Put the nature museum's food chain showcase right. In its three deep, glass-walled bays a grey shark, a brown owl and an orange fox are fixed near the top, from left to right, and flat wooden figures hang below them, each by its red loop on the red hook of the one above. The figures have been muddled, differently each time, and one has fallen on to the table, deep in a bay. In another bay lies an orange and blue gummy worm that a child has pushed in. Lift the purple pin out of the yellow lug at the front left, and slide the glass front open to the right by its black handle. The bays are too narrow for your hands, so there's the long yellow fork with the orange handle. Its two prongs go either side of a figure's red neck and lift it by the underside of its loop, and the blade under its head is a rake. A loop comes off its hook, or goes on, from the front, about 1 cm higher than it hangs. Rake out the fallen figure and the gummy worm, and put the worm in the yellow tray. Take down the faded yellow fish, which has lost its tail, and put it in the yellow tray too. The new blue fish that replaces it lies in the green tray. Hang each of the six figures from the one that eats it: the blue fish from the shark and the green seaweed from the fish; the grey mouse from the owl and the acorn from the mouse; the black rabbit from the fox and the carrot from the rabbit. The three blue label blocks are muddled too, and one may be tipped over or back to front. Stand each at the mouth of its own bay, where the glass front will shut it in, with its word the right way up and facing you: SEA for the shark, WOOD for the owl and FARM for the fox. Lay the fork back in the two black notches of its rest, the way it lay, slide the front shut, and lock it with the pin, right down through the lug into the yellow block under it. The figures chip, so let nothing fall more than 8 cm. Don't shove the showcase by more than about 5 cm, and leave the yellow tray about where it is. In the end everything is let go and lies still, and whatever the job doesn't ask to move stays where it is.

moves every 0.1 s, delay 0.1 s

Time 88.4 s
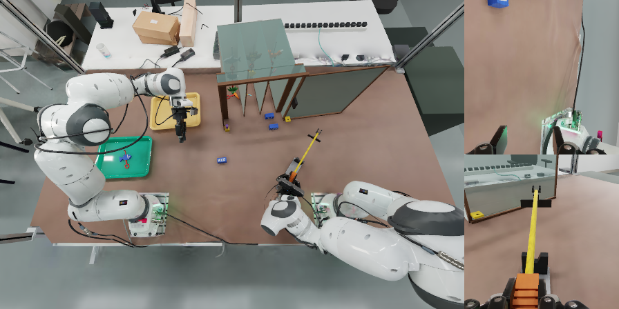C572 R578735296550542576584499446022e607606233 L426726340504557418502418443047e377619311

R519470465497492504490 L507501501495501485500
R518473462498490505490 L507501501495501485500
R511477473500491506490 L505501501497501489500
R507474477501489506490 L505501501497501489500
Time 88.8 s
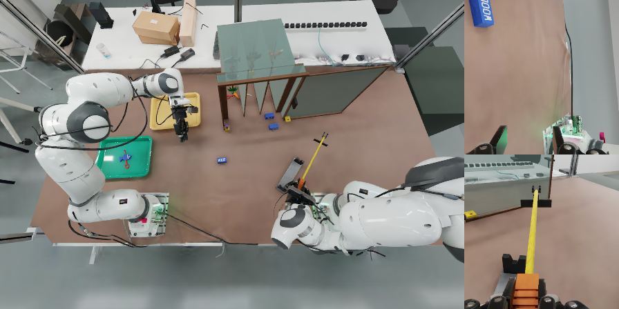C572 R585730286547545576587494450022e615598251 L428725340511553416490417446047e375622313

R506469478502488507490 L506500502497501488500
R508465474503488507490 L506500502497501486500
R507469478503491507490 L504501502497500489500
R501463480502488507490 L505501503497500486500
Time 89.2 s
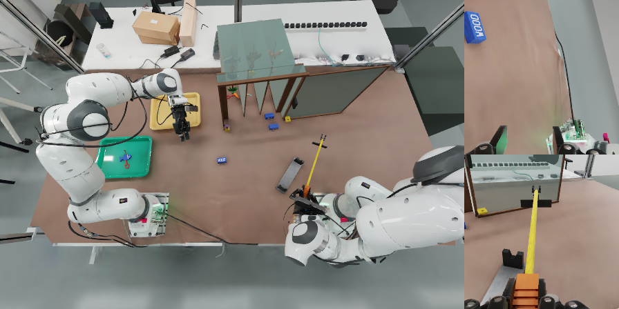C572 R587724277537545581592494462022e623597257 L429725341517549415478417448047e373624315

R495458482501484506490 L507500504497500482500
R495463487501487506490 L506500503498500485500
R483465498500485505490 L506500504498500485500
R473468510500484505490 L506499504498500484500
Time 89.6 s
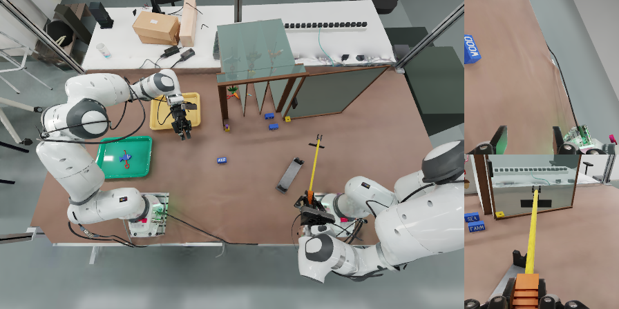C572 R587717270525545586596496474022e630596261 L431725343525544414464421450047e370626317

R467470518501484505490e534502526 L506498503498500485500
R461473526501485505490e532502522 L505499504498499485500
R458476532501487505490 L505499504498499485500
R455479536501488506490 L505498504499499485500
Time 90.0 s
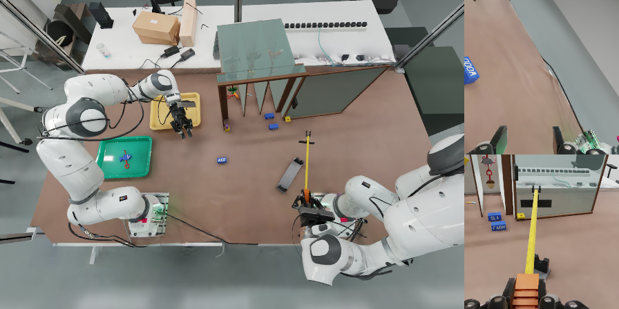C572 R579712273514546588599495487022e634596265 L432723344533538413451428450047e367629319

R464482529501490506490 L504499503499500489500
R464483529501491506490 L504499503499500489500
R461483530501490506490 L505498504500499488500
R456483534501489506490 L505498504500499486500
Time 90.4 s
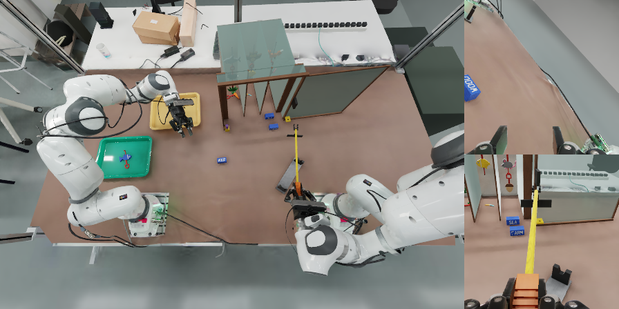C572 R570711281507546589600495494022e637596267 L433722346539532414442436450047e364631321

R464484529500491505490 L504499503500499489500
R464483530500492505490e518502508 L503499503500499489500
R461482531501491505490e516501506 L503498504500499488500
R456481535501491506490 L504497505500499486500
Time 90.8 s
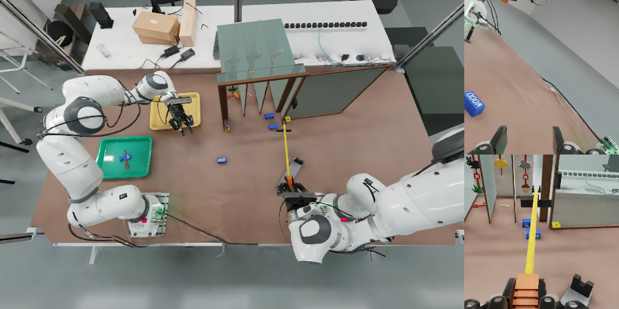C572 R559711290500547588600495502022e637596268 L434721349545527415433446448047e361634322

R463480529502493506490 L503498503500499489500
R462480530502493505490 L503498504500499489500
R458479531503492505490 L503497505501498487500
R452479536503491505490 L504496506501498486500
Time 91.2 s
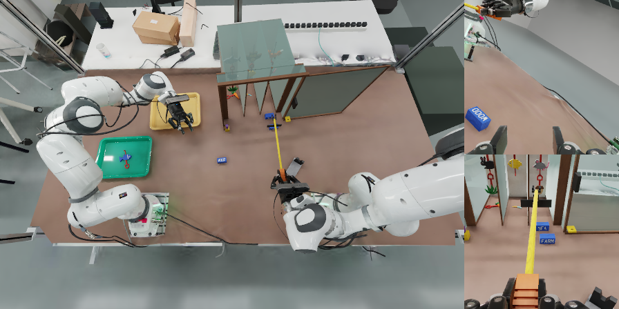C572 R552711297494548587600496509022e638597269 L434719351550522416428457446047e358636323

R461480529503494505490 L503498503501499490500
R468481534503496504490 L503497505501498488500
R471482540504496504490 L504495507502497484500
R474483536505496504490 L503496506501498486500
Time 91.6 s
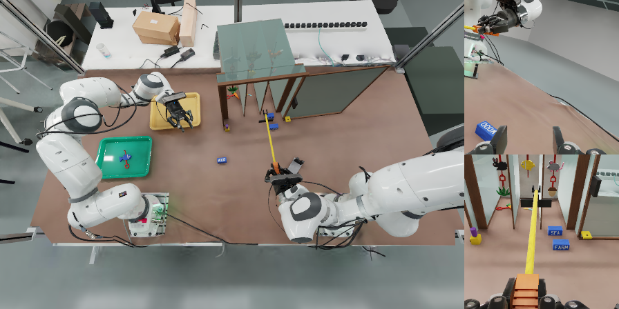C572 R546710305491549586599498512022e638597270 L435717353554517418424468444047e356638323

R476484543505497503490 L502495507501498484500
R477484546505498503490 L503494508502497482500
R478483539505498503490 L504496506501498485500
R478483541505498503490 L504496506501498485500
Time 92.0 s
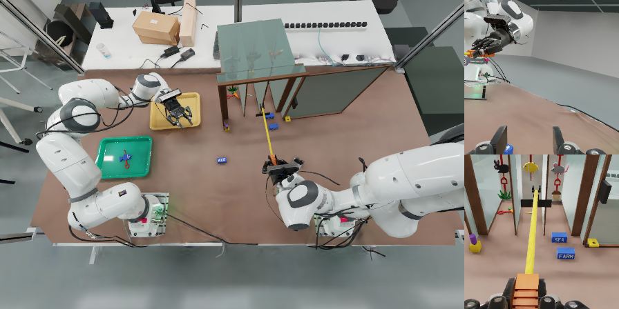C572 R543710315490550586599498513022e638597271 L435714357559509420421484440047e352641324

R478483540505498504490 L505496506501498485500
R478483539505498504490 L505497506501498486500
R480483531505498503490 L505499503500499491500
R481483528505497503490 L505502500499500495500
